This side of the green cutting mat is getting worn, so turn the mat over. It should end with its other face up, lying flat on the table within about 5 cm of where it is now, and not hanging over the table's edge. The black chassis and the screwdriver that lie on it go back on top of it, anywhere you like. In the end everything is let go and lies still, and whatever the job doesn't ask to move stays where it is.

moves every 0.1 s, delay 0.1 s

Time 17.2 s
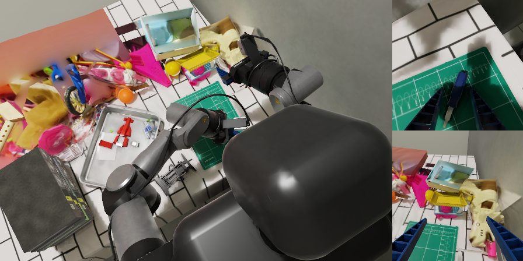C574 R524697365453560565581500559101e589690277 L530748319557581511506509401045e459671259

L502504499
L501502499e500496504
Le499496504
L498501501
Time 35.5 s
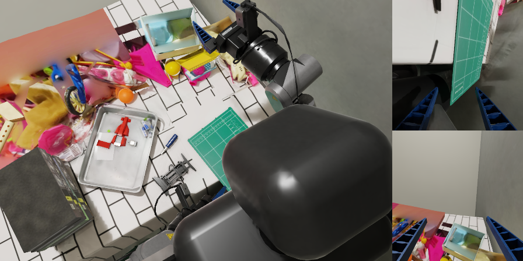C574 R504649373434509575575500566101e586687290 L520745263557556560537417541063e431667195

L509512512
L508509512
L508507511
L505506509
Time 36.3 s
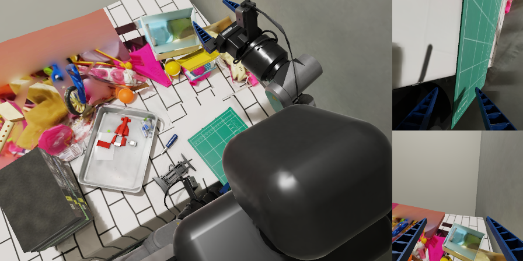C574 R504649373434509575575500566101e586687290 L526752269557556560537417541063e437675201

L502502505
L503503505
L503503506
L501501504
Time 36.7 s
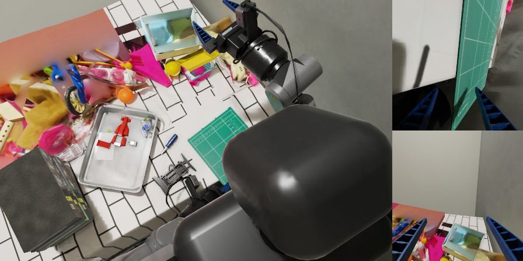C574 R504649373434509575575500566101e586687290 L527754270557556560537417541063e438676202

L499500503
L499500502
L499500502
L499500502
L499500502
L499500502
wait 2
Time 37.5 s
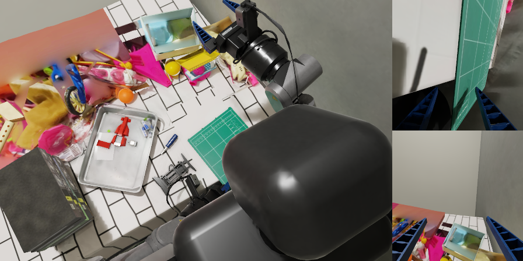C574 R504649373434509575575500566101e586687290 L527754271557556561538417541063e438677203

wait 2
L500499500500500500460
L500498500500500500460
L501494500502501499460
L501491500503501497469
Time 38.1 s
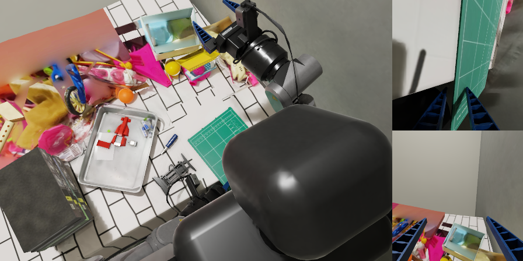C574 R504649373434509575575500566101e586687290 L527753272557555561538417540025e439677201

L500486500505500495482
L500482500506499493484
L501476500507498491487
L501471502508497489490
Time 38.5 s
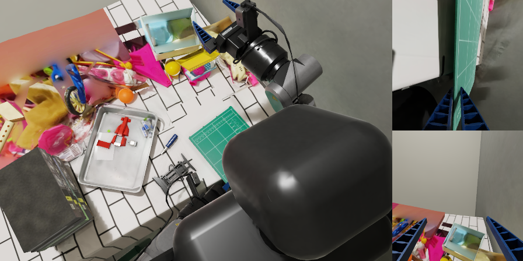C574 R504649373434509575575500566101e586687290 L529745272563544564532410530010e446678188

L495464506506497491492
L490461509504499495500
L484457512505502497500
L481454515505503497500
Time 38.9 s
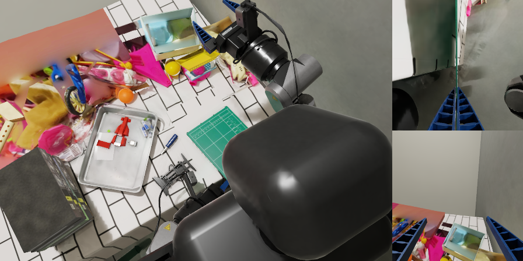C574 R504649373434509575575500566101e586687290 L527731275566532568522405523002e455676177

L475461518508506502500
L472470519511509508500
L470479519510509509499
L471482519509508507499e484494514
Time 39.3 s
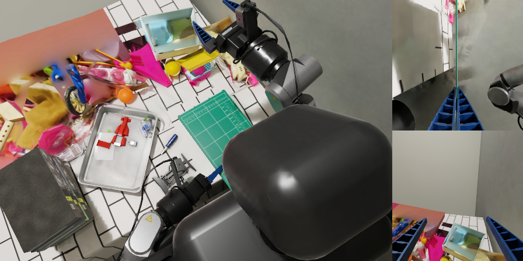C574 R504649373434509575575500566101e586687290 L517717282571528565528405510002e443672181

L472485518508507507499e488496512
L470486519508506507499
L470486518508506507499
L470487518508506507499
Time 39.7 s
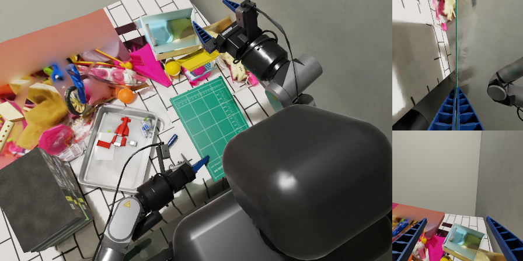C574 R504649373434509575575500566101e586687290 L505711288574528561538407496002e437670187

L470487518508506507499
L471487518507506507499
L474488516506505506499
L481490512505504504499
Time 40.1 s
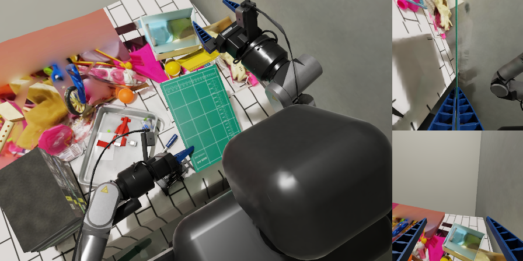C574 R504649373434509575575500566101e586687290 L493707295577529557546413483002e432668193

L485492509504503503499
L487493508504503503499
L488494508503503503499
L490495506502502502499
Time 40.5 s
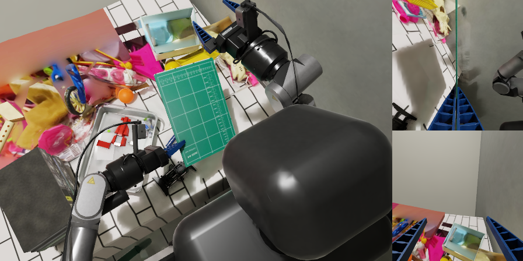C574 R504649373434509575575500566101e586687290 L487704298578530555549416477002e430667198

L492495505502501502499
L494496504502501501499
L495497503502502501499
L496497503
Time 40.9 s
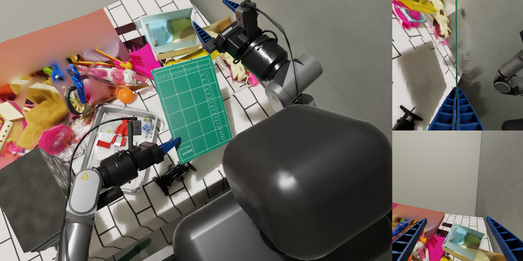C574 R504649373434509575575500566101e586687290 L484703300578530554550418473002e429666200

L496496503501501501499
L496496503
L496497502502501501499
L497498501
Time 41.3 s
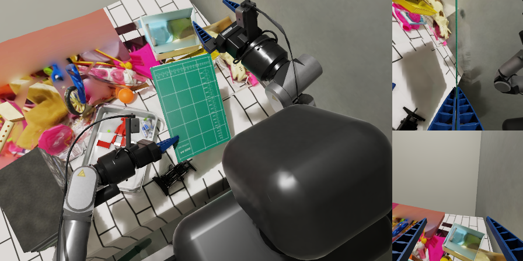C574 R504649373434509575575500566101e586687290 L483702301579531554551419472002e428666201

L499498500
L501498500
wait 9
L500500500512505508499
L500500500525510517499
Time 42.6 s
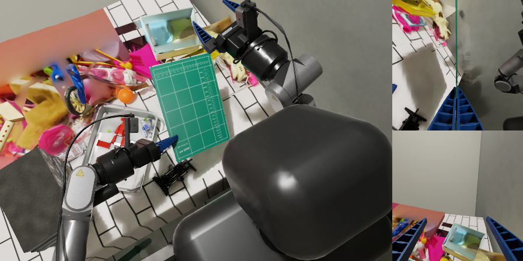C574 R504649373434509575575500566101e586687290 L482701301579531553553422467002e428666201

L500500500536513523499
L500501499541516526499
L500501499542516527499
L500500500542516527499
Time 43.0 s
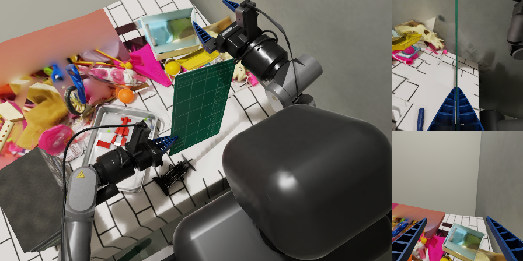C574 R504649373434509575575500566101e586687290 L482701301579531553561474425002e431669201

L500501500542516527499
L500501500542516527499
L500501499542516527499
L500501499542516527499
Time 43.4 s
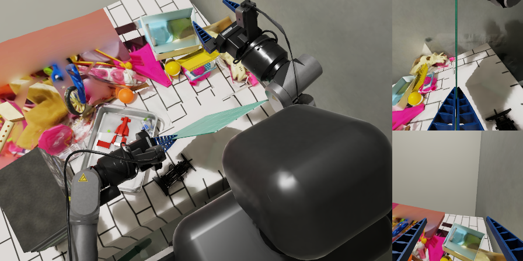C574 R504649373434509575575500566101e586687290 L482701302579531553535548420002e436674199

L500501499542516526499
L500501499542516526499
L499502500536513523499
L499503500530511520499
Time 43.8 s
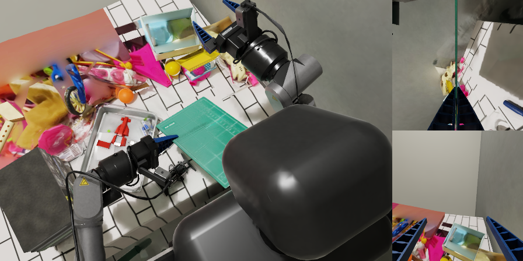C574 R504649373434509575575500566101e586687290 L482701302579531553489592462002e440677199

L504508512514508512499
L508514525500505506499
L508509521498504503499
L508510521497504503499
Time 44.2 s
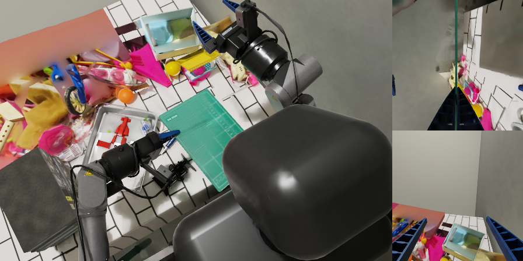C574 R504649373434509575575500566101e586687290 L484704307579535550471594481002e440679206

L509515526496504503499
L510513527497504503499
L510514526496505504499
L511515529496505504499
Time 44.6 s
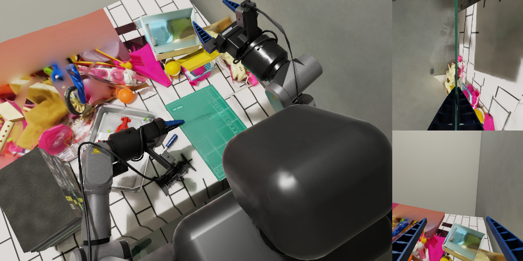C574 R504649373434509575575500566101e586687290 L487709317580540544466591478002e440678220

L510512527497504504499
L508517523497504504499
L506520521497504503499
L506519518497503502499
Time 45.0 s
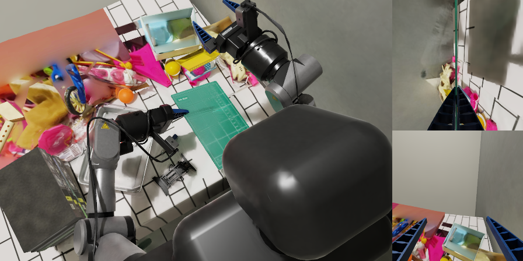C574 R504649373434509575575500566101e586687290 L490715328580546537460589476002e442676234

L504514513498502502499
L502514507498502502499e501493514
L501514503e500494510
L498513502
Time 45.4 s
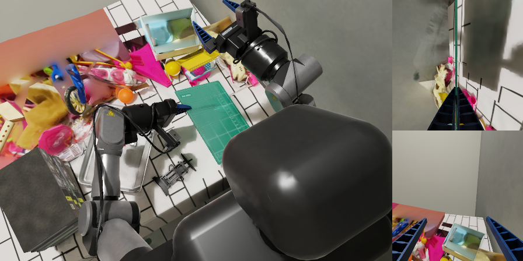C574 R504649373434509575575500566101e586687290 L492721332581549533458587475002e444673243

L498511501
L500508501
L500507501
L500506501
